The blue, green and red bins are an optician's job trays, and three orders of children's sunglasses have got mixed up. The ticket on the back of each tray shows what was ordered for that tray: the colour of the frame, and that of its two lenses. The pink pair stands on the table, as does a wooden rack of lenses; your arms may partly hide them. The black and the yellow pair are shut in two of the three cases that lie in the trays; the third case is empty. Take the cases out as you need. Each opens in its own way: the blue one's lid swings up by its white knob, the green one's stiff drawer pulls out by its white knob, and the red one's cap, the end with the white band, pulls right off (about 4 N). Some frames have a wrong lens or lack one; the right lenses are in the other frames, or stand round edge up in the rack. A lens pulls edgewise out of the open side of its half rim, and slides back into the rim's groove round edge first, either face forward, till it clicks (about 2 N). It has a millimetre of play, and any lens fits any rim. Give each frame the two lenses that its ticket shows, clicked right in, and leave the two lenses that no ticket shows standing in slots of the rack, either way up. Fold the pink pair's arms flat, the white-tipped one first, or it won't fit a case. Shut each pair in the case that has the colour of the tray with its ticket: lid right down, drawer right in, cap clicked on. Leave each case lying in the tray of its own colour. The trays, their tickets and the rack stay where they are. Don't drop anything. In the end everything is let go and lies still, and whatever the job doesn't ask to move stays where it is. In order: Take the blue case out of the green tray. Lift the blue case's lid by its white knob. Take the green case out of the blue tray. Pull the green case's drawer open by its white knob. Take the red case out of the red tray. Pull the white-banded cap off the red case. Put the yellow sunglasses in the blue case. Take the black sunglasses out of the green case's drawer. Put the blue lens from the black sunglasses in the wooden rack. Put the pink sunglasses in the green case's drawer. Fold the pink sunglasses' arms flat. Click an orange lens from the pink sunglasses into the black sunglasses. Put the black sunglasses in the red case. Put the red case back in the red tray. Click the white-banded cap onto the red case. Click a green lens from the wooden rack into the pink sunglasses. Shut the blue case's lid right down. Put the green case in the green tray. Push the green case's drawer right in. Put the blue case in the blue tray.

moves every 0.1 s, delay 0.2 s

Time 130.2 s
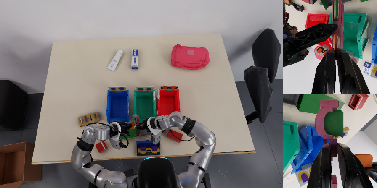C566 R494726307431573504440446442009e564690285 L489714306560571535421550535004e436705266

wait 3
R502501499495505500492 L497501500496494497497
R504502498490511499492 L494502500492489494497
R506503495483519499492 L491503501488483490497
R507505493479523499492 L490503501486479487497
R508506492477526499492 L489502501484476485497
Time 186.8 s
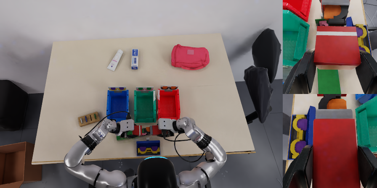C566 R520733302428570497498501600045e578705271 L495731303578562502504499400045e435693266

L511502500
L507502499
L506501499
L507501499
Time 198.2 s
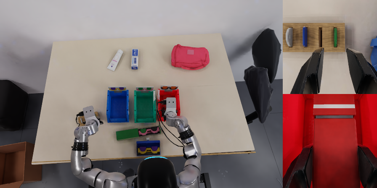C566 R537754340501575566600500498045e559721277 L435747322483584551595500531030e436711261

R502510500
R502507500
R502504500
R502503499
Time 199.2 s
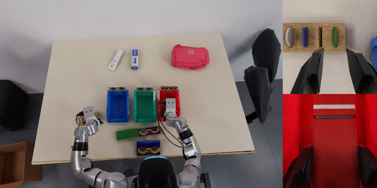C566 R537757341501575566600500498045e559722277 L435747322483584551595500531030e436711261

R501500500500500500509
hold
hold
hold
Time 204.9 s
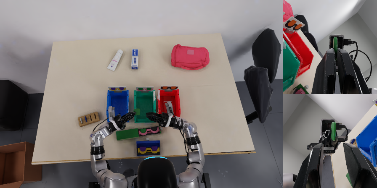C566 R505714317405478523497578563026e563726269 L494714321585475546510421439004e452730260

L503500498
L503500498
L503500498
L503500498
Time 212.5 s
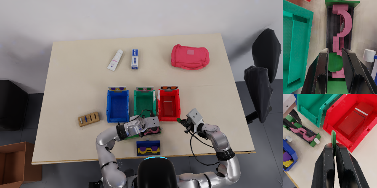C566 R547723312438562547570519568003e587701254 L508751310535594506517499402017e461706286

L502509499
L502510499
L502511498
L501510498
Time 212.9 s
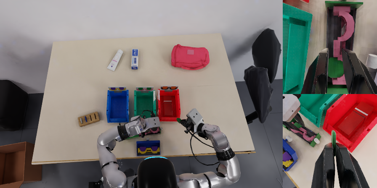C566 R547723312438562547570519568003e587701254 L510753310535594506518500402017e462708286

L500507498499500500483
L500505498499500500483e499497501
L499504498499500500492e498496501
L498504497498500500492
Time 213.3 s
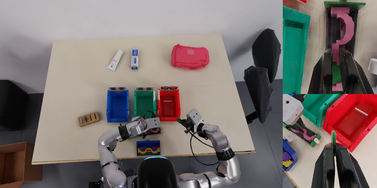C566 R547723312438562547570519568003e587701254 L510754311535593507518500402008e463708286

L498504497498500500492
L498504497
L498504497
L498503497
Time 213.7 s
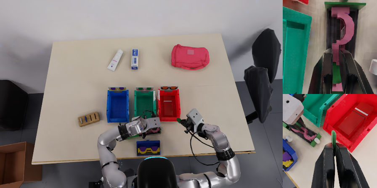C566 R547723312438562547570519568003e587701254 L510755311536593506517500402008e462707286

L498503497
L498503497
L498503497
L498503497
L498503497
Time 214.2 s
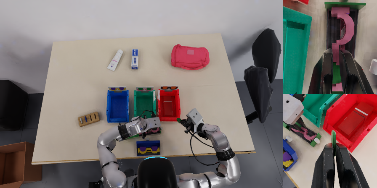C566 R547723312438562547570519568003e587701255 L510755311536593506517500402008e462707286

L498503497
L498503497
L498503497
L498503497
L498503497
R491504499495495501497 L499499498
R482507498490490502497 L500495499
R470513496483484503497 L500487499
R465521494477482503497 L501478500
R471522493479485502497 L503472501503503499492
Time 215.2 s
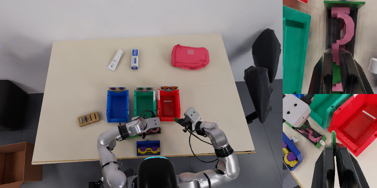C566 R542723312432563539564524573003e586700259 L510754311535594505518499402008e462706287

R481520493483489500498 L503471502507506499492
R492512496490494499497 L506478503514512499492
R496505498496497499497 L508484503521518500492
R499502499 L510488505526521500492e491487499
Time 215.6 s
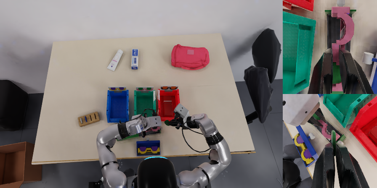C566 R533728310426566513550541576003e581700269 L510746311534594508513504401008e462702288

R498500500 L510488506527522500492e491486499
R498500500 L511489504525523499492
R498500500 L511490503525523499492
R498499500 L511488506527523499492
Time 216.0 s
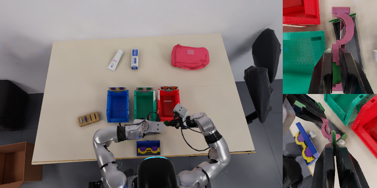C566 R533729310426567510550543575003e580700270 L513742312538589526486534407008e459697287

R498499500 L512487505527523500492
R498499500 L512487505527523500492
Re502495499 L511488504527523500492
Re502494499 L511488504527523499492
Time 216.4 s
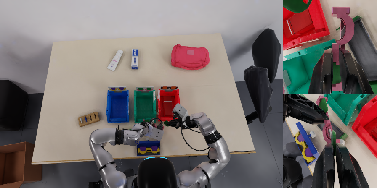C566 R533729310426567510549543576003e580700271 L516739314546580539465557425008e456695286

L511488503527523499492
L511488503527523499492
L511488503527523500492
L509490502522519500492
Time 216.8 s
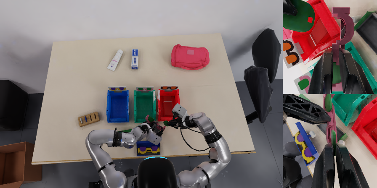C566 R532729310427567510549542576003e580699271 L520735315559564549448576462008e453692285

L506492503517514500492
L503494503509507500492
L502495503505503500492
L501496502
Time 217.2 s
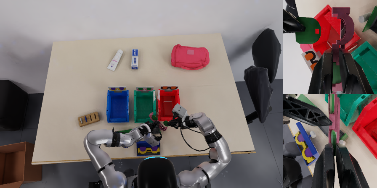C566 R532729310426567510549542576003e580699270 L522733315568555548442581488008e452691285

L501496502
L501496502
L501496502
L501496502
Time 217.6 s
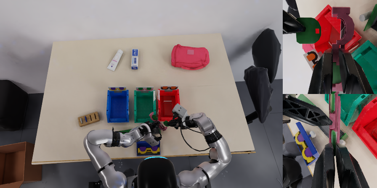C566 R532729310426567510549542576003e580699270 L522733315568555549442581489008e452691285

L501497501
L500498501
hold
hold
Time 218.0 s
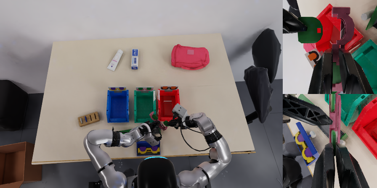C566 R532729310426567510549542576003e580699270 L523732315568554549443581491008e452691285

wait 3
R498503500
R497505500
R495507499500500501497
R495508499
R494507498500499502497
R493507498
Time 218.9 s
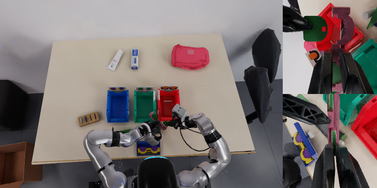C566 R532731310427567511550542576003e580700270 L522732315568554549443581491009e452691285

R494505498
R496502499
R498501499
R498501499
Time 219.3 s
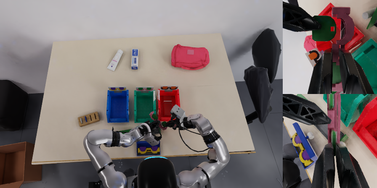C566 R530732310426566511549543576003e580701270 L522732315568554549443581491009e452691285

R498501499
R498501498
hold
hold
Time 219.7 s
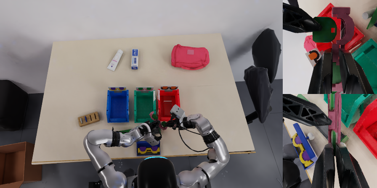C566 R530732310426566511549543576003e580701271 L523732315568554549443581491009e452691285

hold
hold
R498503499
R496505499
R495507499
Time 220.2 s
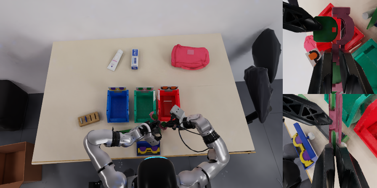C566 R530733310426566510549543576003e580702270 L523732315568554549443581491009e452691285

R495506499
R496506499
R495506500
R495507500
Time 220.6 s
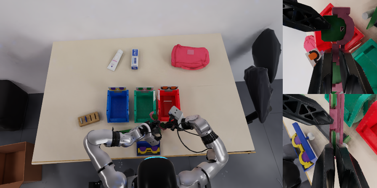C566 R528735309425566510548543576003e579704271 L522732315568554549442581491009e452691285

R496506500
R498504499
R499503499 L502499500
R499503499 L502498500
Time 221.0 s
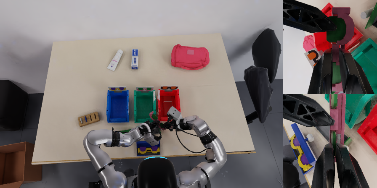C566 R527736309425566510548543576003e579705271 L522733315568555549442581490009e452691285

R499503499 L502498500
R500503499 L502499500
R500503499 L502499500
R500503498 L502499499
R500503498 L502499499
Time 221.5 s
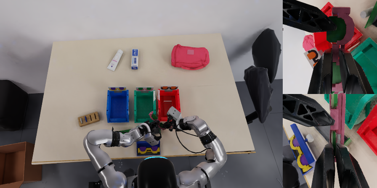C566 R527736310425566511548542577003e579705271 L522733316567555550442581490009e452691285

R500502498 L502498499
R500502499 L502498499
L501498500
L501498500
L501498500
L501498500
R501499500 L501498500
R502497500 L501498500
R502497500 L501498500
R502498500
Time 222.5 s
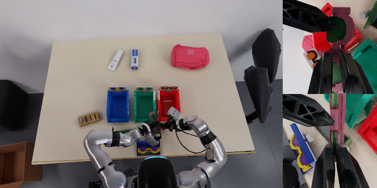C566 R527737309425566511548543576003e579705271 L522733315568555549442581490008e452691285

R501499500500499500514
R501499500500499500508
R501498502 L497503501
R501497503 L496505501
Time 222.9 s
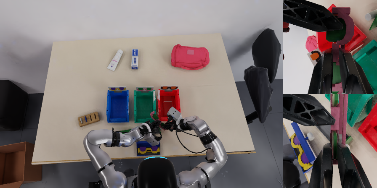C566 R527737308425566508547544576012e579705271 L523731315570552549444582492008e452691285

R501497503 L496505501
R501497503 L496505501
R501498503 L496504501
R500498501 L497504500
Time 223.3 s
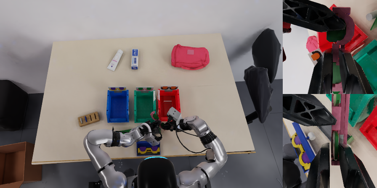C566 R527737309425566509547544576011e579705271 L523731315569552549444582492008e452690285

L498504500
L498503500
L498502500
hold
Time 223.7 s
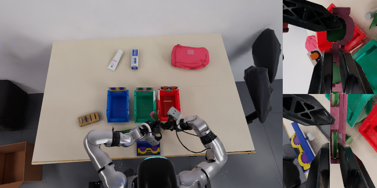C566 R527737309425566509548543576011e579704271 L523732315569553549443582491008e452690285

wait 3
R506495500
R511491499
R520485498502502499500
R526482498504504498500
R532483500510508494500 L498501501494496499492
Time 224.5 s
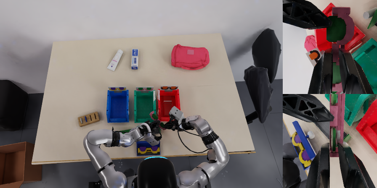C566 R531734309426567511549542576011e581701268 L523732315568554549443581491008e452690285

R533487501513511491500 L496502502489492498492
R525489501513509492500 L493501505482486497492
R515490502510506495500 L491500507478483497492
R506493502506503499500 L489499507476480496492
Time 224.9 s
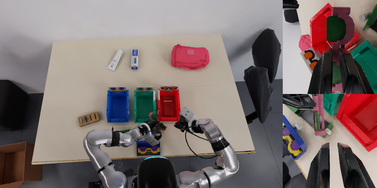C566 R543730309435572526561528575011e585697262 L521733315566558548444580480009e452691284

R502497501 L490499506475480496492
L490499506475480496492
L490499507475480496492
R501502499 L491500506475481496492
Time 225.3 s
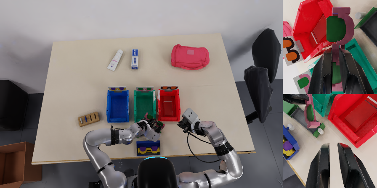C566 R545727310438571534564520574011e587695258 L516734318556571543458569441009e452691284

R501502499 L492500505475481496492
L492499506475481495492
L491499505475480495492
L491499506475480496492
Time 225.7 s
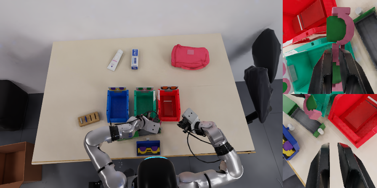C566 R545728310438571534564520574011e587695258 L512735320550580534475551418009e452691285

L492499505475481496492
L492498506475481496492
L492496506475480495492
L494496505481484496492
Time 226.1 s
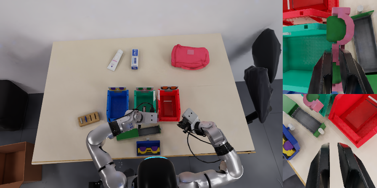C566 R545728310438571534564521574011e587695258 L508737321546586520498523403009e455692286

L496496504486489497492
L500496503493495498492
L502495502498498499492
L503496501
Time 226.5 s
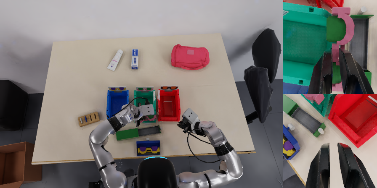C566 R545728310438571534564521574011e587695258 L505738323547588508518500402009e457692287

L503495500
L503495501
L504495501
L503496500
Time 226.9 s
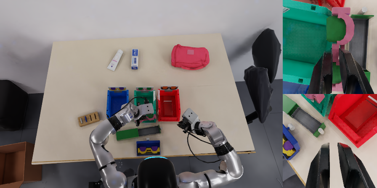C566 R545728310438571534564521574011e587695258 L505737323547588508519499402009e457691287

L502498500
hold
hold
hold
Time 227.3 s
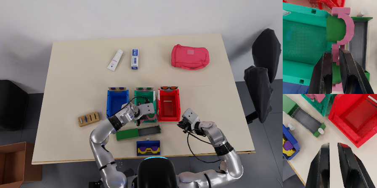C566 R545728310438571534564521574011e587695258 L505737323547588509518500402009e457692287

L506500486500501497492
L510500474500501494492
L510500473500502494492
L508505478500502495492
L507510482500501496492
L505513483500501497492
